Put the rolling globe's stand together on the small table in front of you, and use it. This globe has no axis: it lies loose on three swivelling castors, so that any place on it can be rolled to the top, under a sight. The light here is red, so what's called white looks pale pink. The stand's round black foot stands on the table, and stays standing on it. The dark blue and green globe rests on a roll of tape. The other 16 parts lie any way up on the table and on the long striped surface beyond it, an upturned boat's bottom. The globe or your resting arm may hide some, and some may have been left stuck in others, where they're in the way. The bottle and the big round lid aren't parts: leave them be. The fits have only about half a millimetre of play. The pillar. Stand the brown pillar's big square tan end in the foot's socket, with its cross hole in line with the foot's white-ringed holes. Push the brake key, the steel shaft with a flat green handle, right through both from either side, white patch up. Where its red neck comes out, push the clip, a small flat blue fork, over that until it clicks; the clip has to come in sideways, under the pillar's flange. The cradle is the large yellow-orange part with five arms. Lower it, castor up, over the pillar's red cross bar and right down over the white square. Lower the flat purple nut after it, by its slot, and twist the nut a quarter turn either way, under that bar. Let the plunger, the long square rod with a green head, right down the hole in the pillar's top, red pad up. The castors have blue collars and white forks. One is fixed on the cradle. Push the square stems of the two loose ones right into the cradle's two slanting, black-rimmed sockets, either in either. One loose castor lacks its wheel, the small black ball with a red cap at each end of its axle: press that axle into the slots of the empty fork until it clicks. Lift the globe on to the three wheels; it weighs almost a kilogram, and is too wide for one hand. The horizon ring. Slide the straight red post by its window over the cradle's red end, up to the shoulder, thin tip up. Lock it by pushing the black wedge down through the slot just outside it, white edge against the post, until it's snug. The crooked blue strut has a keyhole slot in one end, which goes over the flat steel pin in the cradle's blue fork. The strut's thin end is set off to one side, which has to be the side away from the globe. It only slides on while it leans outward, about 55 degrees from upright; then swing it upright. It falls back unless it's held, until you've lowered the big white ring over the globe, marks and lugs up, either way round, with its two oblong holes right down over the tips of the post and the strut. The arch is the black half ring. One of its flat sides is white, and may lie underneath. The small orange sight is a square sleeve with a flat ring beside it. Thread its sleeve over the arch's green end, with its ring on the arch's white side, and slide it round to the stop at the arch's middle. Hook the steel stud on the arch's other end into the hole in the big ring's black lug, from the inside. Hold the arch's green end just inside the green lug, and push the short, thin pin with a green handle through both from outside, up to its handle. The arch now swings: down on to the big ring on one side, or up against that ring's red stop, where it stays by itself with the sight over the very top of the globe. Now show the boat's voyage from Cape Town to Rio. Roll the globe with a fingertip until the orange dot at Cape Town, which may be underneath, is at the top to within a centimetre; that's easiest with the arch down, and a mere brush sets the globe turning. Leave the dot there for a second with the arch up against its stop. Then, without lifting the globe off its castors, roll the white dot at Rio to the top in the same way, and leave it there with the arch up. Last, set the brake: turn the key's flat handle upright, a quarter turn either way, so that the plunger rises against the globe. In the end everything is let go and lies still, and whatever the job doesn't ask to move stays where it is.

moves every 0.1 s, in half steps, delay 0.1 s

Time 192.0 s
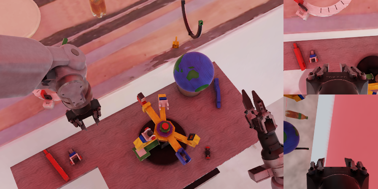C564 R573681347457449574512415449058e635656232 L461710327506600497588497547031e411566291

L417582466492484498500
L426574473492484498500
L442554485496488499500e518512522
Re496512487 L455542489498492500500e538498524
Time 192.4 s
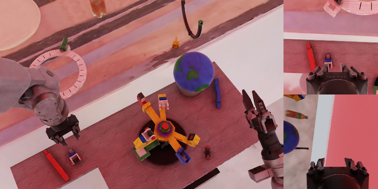C564 R573681347457449574512415449058e635656231 L445726321507599492583498556031e406572292

Re496512489 L474520495
R504500499 L486508497
L497500504
L497500504
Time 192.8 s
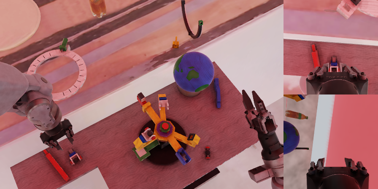C564 R573681347457449574512415449058e635658230 L441730319507599491581499558031e411572295

L497500504
L497500504
L497500504
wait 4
L500518502487498493500
L500536502476498485500
L494542509480498488500e513552539
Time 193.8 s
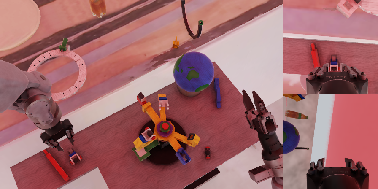C564 R573681347457449574512415449058e635657230 L442732319511598485581500558031e411575297

L496536509489498494500e520538532
L499528506493500497500
L500522500493500495500
L502514502
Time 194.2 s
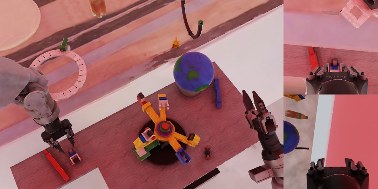C564 R573681347457449574512415449058e635657230 L441738319517596476581501559031e412583303

L502512502
L506512499
L505514497
L503516496
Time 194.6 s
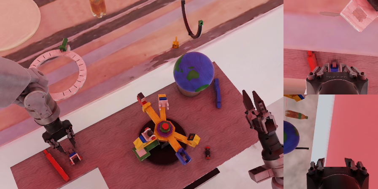C564 R573681347457449574512415449058e635657230 L441741319518595475581500559031e413586304

L503514496
L502508498500500500469e513504509
L502504500500500500469e513500507
L500502500500500502479
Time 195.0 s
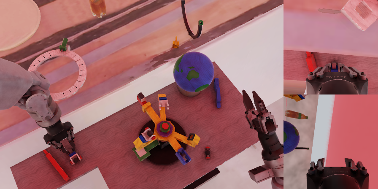C564 R573681347457449574512415449058e635657230 L442743319518595475581500559016e413587305

L500502498500500500490
L500502498500500500490
L500502498500500500490
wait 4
R494492511 L500472500
R488486520502500502500 L498444502
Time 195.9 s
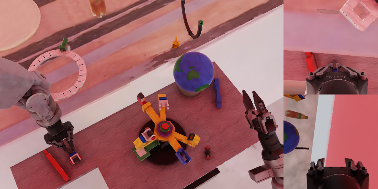C564 R573681347457449575512415449058e635658230 L442742319518595475581500559011e414586305

R479472537 L515424507494494499490
R473468546 L529422506488488498490
R476466542 L554420517485484495490e499474485
R477472534e490512510 L568420526481478494490e492488490
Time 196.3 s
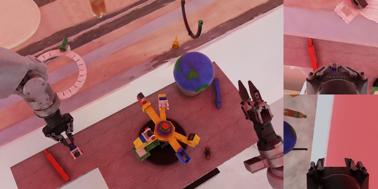C564 R569677353457449574513415449058e634658233 L446728320520593471577503564011e415578301

R486484520e494512501 L583416533479474494490
R495494507 L585412537479474494490
R496502499 L583412536479474494490e494504499
R496502499 L581412536478474496490e484512499
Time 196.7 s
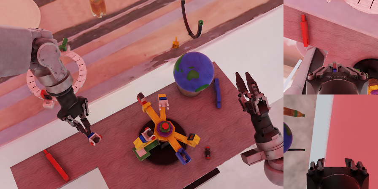C564 R567673357457448574513415448058e632660234 L463711324531586460563513576011e417576301

L585412533479472494490
L587412533479474494490
L583414533477474493490
L585414535477472493490
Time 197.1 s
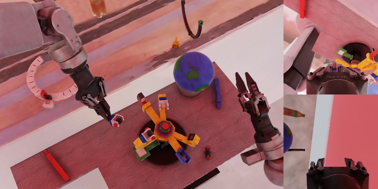C564 R567674357457448574513415448058e632660234 L478695328541578454550523584011e417577301

L591420534475470493490
L597428533475468493490
L603444534473466493490
L609454536469466492490
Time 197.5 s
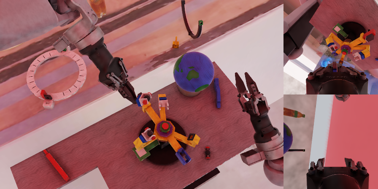C564 R567674357457448574513415448058e632660234 L497679335556567451531538587011e422577304

L613474536467464492490
L615484537467462492490
L617496537467462492490
L617502535467464492490
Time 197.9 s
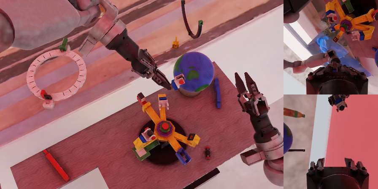C564 R567674357457448574513415448058e632660234 L523673343575550456508559580011e429585310

L617506535467464492490
L617504535467462492490e522550521
L606502531471466492490e519544516
L595500523473472493490
